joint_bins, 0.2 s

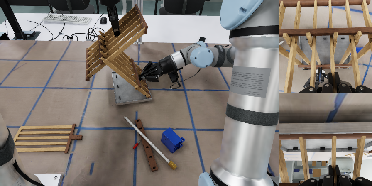R joints 88 -56 105 -114 -28 62, 542 -16 85, -18 89 -41, -98 -20 -1, 7. L joints -103 -104 -80 -82 85 -114, 563 79 303, 2 -10 -99, 98 19 0, 7. Camera -88 -10 630, 70 -1 -72, 0 -100 1

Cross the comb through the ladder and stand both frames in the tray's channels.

128 128 128 128 128 128 0 126 126 127 132 127 126 1
